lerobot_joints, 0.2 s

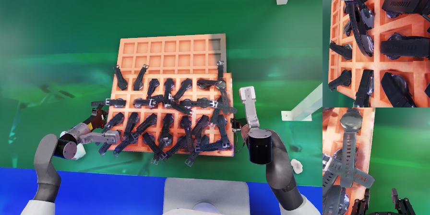R joints -1 14 -23 -119 65 67 -64, 405 -130 77, 57 4 -82, 11 -99 3, 40. L joints 27 57 -13 -99 23 -10 -33, 424 412 80, 70 -24 -67, -70 -3 -71, 0. Camera 151 10 940, 32 18 -93, 6 -98 -17
{"right_j1.pos": -0.5, "right_j2.pos": 14.2, "right_j3.pos": -22.9, "right_j4.pos": -118.8, "right_j5.pos": 65.2, "right_j6.pos": 66.9, "right_j7.pos": -64.0, "right_grip.pos": 57, "left_j1.pos": 27.2, "left_j2.pos": 56.6, "left_j3.pos": -13.4, "left_j4.pos": -98.6, "left_j5.pos": 22.7, "left_j6.pos": -10.4, "left_j7.pos": -33.3, "left_grip.pos": 0}

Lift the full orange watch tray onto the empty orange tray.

{"right_j1.pos": 11.4, "right_j2.pos": 12.6, "right_j3.pos": -25.6, "right_j4.pos": -108.3, "right_j5.pos": 69.3, "right_j6.pos": 65.4, "right_j7.pos": -59.8, "right_grip.pos": 64, "left_j1.pos": 6.3, "left_j2.pos": 56.1, "left_j3.pos": 1.6, "left_j4.pos": -89.5, "left_j5.pos": 21.8, "left_j6.pos": -12.7, "left_j7.pos": -35.9, "left_grip.pos": 0}
